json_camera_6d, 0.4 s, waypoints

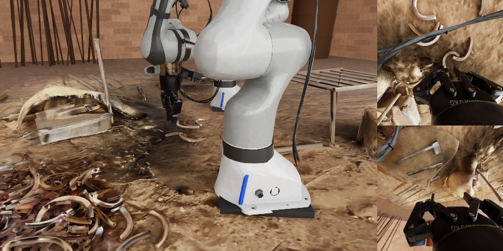R -168 -503 1287, -50 80 32, -4 35 -94, 88. L -63 -25 958, 1 93 36, 48 31 -82, 33. Camera 383, 0 -94 -35
{"right": {"position": [-0.168, -0.503, 1.287], "rotation": [0.865, 0.481, 0.144, -0.040, 0.352, -0.935], "gripper": 0.088}, "left": {"position": [-0.063, -0.025, 0.958], "rotation": [0.878, -0.186, 0.441, 0.478, 0.312, -0.821], "gripper": 0.033}}

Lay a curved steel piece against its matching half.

{"right": {"position": [-0.168, -0.503, 1.287], "rotation": [0.865, 0.481, 0.144, -0.040, 0.352, -0.935], "gripper": 0.088}, "left": {"position": [-0.080, -0.024, 0.956], "rotation": [0.790, -0.220, 0.573, 0.613, 0.273, -0.741], "gripper": 0.032}}
